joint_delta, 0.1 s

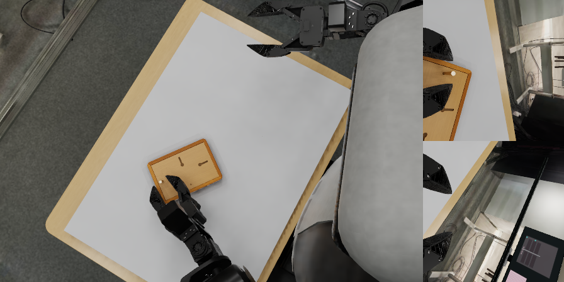R joints 42 -22 -14 -103 -1 -20 24, 332 -309 233, 87 36 -34, 47 -83 31, 60. L joints 16 17 -27 -85 14 4 5, 352 87 50, 75 -32 -58, -35 -93 7, 36. Camera 203 89 1025, 10 -16 -98, -86 -50 0

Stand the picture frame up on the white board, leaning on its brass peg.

R500500500500500500500499 L482501485520512491507499
